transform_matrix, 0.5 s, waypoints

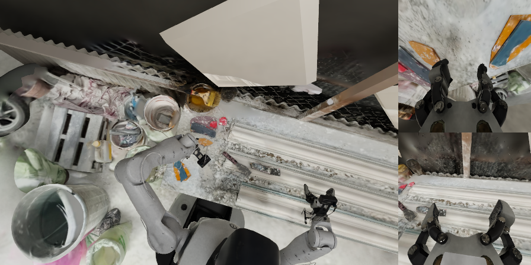R 451 -343 237, 92 26 -28, 27 -96 0, 120. L 353 303 57, -5 -11 -99, -93 36 1, 61. Camera 287 221 1438, 14 6 -99, 41 -91 0
right matrix: 0.275 0.273 0.922 0.451 0.074 -0.962 0.263 -0.343 0.959 -0.004 -0.284 0.237; gripper: 0.120
left matrix: -0.359 -0.932 -0.051 0.353 -0.925 0.362 -0.111 0.303 0.122 0.007 -0.993 0.057; gripper: 0.061

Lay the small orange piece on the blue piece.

left matrix: -0.081 -0.997 -0.013 0.442 -0.987 0.082 -0.136 0.260 0.137 0.002 -0.991 0.055; gripper: 0.056
